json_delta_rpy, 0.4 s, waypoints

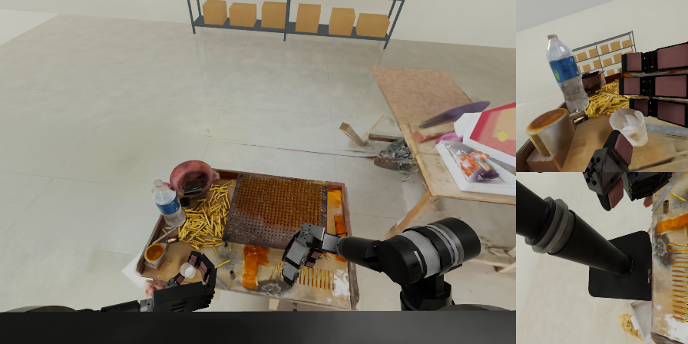R 295 -98 239, 9 90 -44, -5 -43 -90, 117, tips -38 84 168, 68 210 227, 66 238 202, 66 257 170. L 380 228 53, 33 -8 -94, -63 72 -28, 32, tips -21 -98 158, -27 -145 160, -40 -148 122, -38 -167 96. Base. Camera 110 2 893, 64 -1 -77, 0 -100 1

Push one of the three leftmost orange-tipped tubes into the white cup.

{"right": {"position": {"x": 0.4, "y": 0.0, "z": 0.2}, "rotation": {"roll": 0.0, "pitch": -0.1, "yaw": 0.0}, "thumb": {"thumb_x": 0.3, "thumb_y": 0.6, "thumb_z": -0.8}, "index": {"index_x": 0.2, "index_y": 0.1, "index_z": 0.1}, "middle": {"middle_x": 0.1, "middle_y": 0.1, "middle_z": 0.1}, "ring": {"ring_x": -0.2, "ring_y": 0.0, "ring_z": 0.1}}, "left": {"position": {"x": -37.2, "y": -20.8, "z": 4.4}, "rotation": {"roll": 2.3, "pitch": -1.9, "yaw": -24.8}, "grip": 0.26, "thumb": {"thumb_x": 0.4, "thumb_y": 0.0, "thumb_z": 0.2}, "index": {"index_x": 0.3, "index_y": -0.6, "index_z": 0.5}, "ring": {"ring_x": -0.1, "ring_y": 0.3, "ring_z": -0.2}}, "base": {"forward": 0.0, "left": 0.1, "turn_left": 0.0}}
